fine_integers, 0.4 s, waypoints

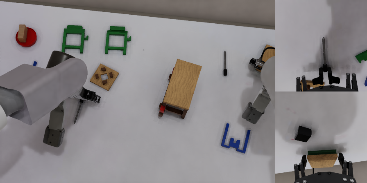R 662 -268 18, 48 -15 -87, 29 96 0, 72. L 495 242 13, 18 -2 -98, 11 99 0, 9. Camera 188 36 993, 33 5 -94, 16 -99 0
66201,-26755,1793,3857,25938,-1054,7240,49532,24171,1272,1589,29601,-154,894

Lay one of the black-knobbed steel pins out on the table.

66203,-26776,1803,3870,25955,-1050,7239,49522,24050,1817,1643,29598,-174,0
